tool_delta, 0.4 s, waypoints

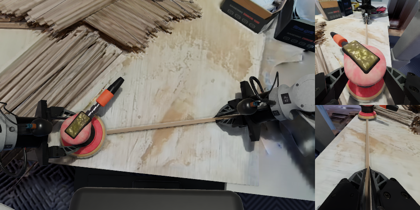R 157 805 139, -70 71 -8, -12 0 99, 11. L -189 763 99, 75 66 9, 12 1 -99, 64. Camera 815, 0 98 21, 100 0 0

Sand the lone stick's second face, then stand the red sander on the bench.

R500500500500500500489 L489500492500498499459
